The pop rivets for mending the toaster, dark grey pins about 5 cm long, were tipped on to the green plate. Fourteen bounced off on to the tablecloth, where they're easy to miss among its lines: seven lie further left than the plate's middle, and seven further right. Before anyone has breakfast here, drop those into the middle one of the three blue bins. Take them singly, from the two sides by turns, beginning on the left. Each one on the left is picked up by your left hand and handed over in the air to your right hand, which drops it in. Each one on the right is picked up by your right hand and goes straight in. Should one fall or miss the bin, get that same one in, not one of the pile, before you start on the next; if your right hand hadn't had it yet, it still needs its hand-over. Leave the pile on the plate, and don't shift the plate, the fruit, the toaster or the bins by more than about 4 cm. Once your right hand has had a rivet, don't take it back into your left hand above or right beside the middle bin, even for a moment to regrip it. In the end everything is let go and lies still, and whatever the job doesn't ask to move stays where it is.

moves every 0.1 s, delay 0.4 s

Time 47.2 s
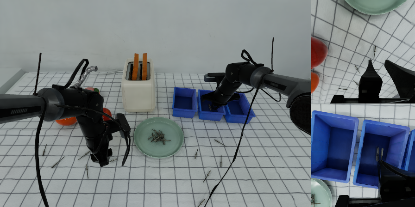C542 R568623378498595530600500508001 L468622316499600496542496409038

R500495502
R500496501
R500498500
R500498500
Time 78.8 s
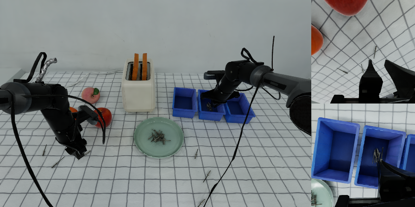C542 R568621379498595532600499507002 L446622320500600495575497434038

hold
R500498500501500500519 L505504506501501500485
R500498500500500500519 L509509511501502500485
R499487496500500502512 L514516517500504500493
R499477492499500503500 L519522522500505499500
R493463472497500509500 L516520520501504499500
R487453454494501515500 L512517515
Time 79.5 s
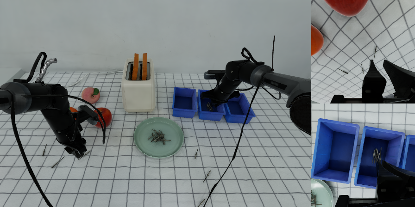C542 R568621379498595532600499507018 L446623321500600496575497434024

R480459435492501520519 L508512510
R476470424491501522519 L507510508
R473484418490500523509 L505506506500501500477
R471492417490500523500 L505505505500501500477
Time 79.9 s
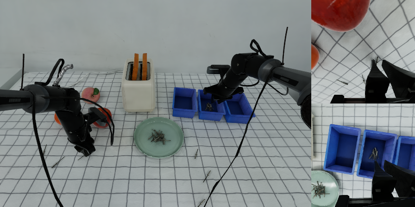C542 R567609373491594532600507507019 L450630326500600495572497430023

R470496418491501523500 L504505503500500500492
R470497420492502523500 L503505502
R470497421492502523500 L507494501498499498500
R470497421492502524500 L512484499498498496500
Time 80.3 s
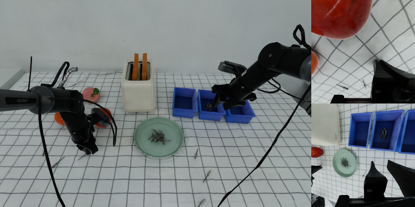C542 R559599347468592523595532504037 L451631327500600496571498430002

R469499421492502524500 L533471489493493488500
R467500421492501524500 L554461480489489480500
R465504429492501521500 L571460473487486475500
R463507437493500519500 L579464470486485473500
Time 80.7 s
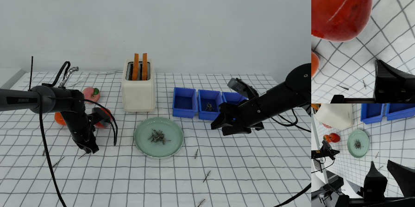C542 R550596320446582516583555498037 L452630328501600497571497430002

R469509458494500514500 L583471469486484472500
R477510477496501510500 L584474469486484472500
R487507491498501506500 L584477467485484472500
R494506495498501503500 L583478467485484472500
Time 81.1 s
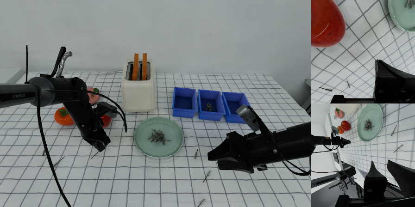C542 R540597296428568512567573492037 L471620322524596487577473442002

R497505495 L583478469486484472500
R498506495 L582477472487483473500
R499506495 L575478475488484475500
R499506495 L568479478489486476500
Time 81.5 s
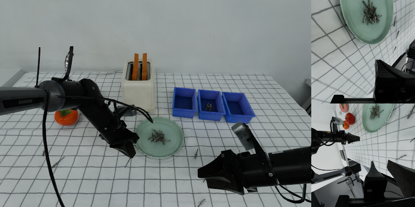C542 R535598292422561513561579490037 L498613311554582479573443462002

R499505496 L550483484492490482500
R499504497 L535488490495493487500
R499503498 L518494495497496493500
L509498497498498496500
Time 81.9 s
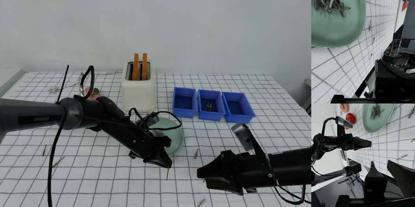C542 R535598291422561512560579489037 L523608303577562482559421484002

L504499499
L502500498
L502499498
L502499498
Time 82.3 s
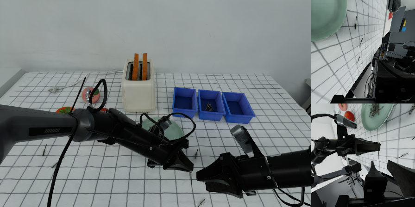C542 R534599290422562511560579488037 L531605301584553485552415491002

L502499498
L501500498
hold
hold
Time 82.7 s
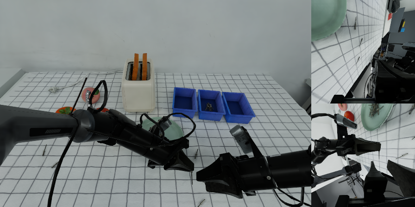C542 R534599290422562511561579488037 L531605301584552485552415491002

hold
hold
R494507502500500500490
R487514504500500500490
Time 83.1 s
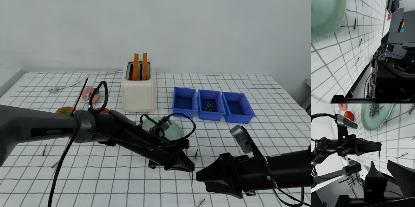C542 R534599290422562511561579488037 L531605301584552485551415491002

R484518505501500500487
R484518506501500500491
R489512505501500500494
R493508504
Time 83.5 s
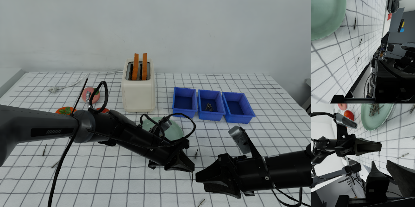C542 R532601290422562510561579488029 L531605300584552485551415491002

R496503502500500500481
R498501500500500500481
R499499500500500500495
L500498501
